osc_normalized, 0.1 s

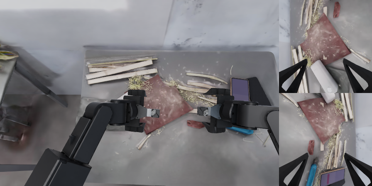R 607 -114 129, 35 39 -85, 93 -3 37, 99. L 603 113 103, 31 -45 -84, -94 1 -35, 99. Camera 409 103 764, 37 4 -93, 4 -100 -3

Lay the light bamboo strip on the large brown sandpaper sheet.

[-0.003, -0.001, -0.007, 0.000, 0.000, 0.000, -1.00, 0.000, 0.000, 0.000, 0.000, 0.000, 0.000, -1.00]
